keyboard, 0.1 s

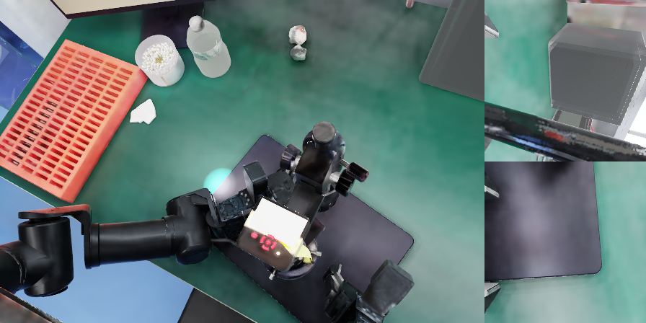R 64 828 26, 17 87 47, 77 18 -61, 84. L 24 786 236, 90 13 42, 44 -20 -88, 85. Camera 850, -18 93 33, 98 19 0

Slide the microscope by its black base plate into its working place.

R> a4 w5 q1 x4 L> a4 w5 x1
